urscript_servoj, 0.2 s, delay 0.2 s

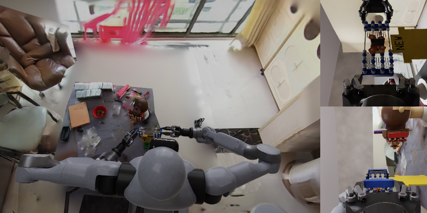R joints 3 30 -73 103 133 -34 -42, 346 14 211, 0 100 0, 0 0 -100, 71. L joints 37 0 64 -128 33 23 -56, 338 172 210, 83 -56 1, 1 -1 -100, 71. Camera -130 -1 1291, 52 3 -86, 8 -100 1
servoj([0.0530, 0.5181, -1.2779, 1.8035, 2.3166, -0.5918, -0.7275]) # right
rq_move(54) # right
servoj([0.6540, -0.0044, 1.1142, -2.2316, 0.5825, 0.4004, -0.9759]) # left
rq_move(54) # left

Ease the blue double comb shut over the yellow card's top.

servoj([0.0293, 0.5909, -1.3632, 1.7024, 2.2498, -0.5358, -0.8320]) # right
rq_move(100) # right
servoj([0.6842, -0.1208, 1.1386, -2.1078, 0.5894, 0.4212, -1.0218]) # left
rq_move(99) # left
